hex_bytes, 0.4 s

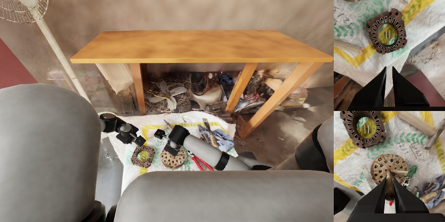R 27 636 329, -13 98 18, 52 -8 85, 15. L -201 636 376, 0 100 1, -57 1 -82, 13. Base. Camera 761, 0 72 70, 100 0 0

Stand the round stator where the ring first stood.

7FD81588B7D381A80CFFF800800800800800800D9C800800800
